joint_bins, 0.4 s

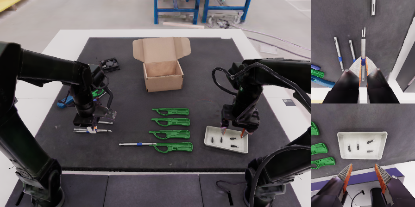R joints 10 76 45 -60 0 19, 196 -264 97, -1 0 -100, -24 -97 0, 55. L joints -15 89 50 -49 0 78, 242 216 65, 1 -1 -100, -100 8 -1, 9. Camera -220 -7 623, 73 0 -69, 0 -100 -1

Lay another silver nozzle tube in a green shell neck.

128 128 128 128 128 128 157 93 149 150 127 128 90 0
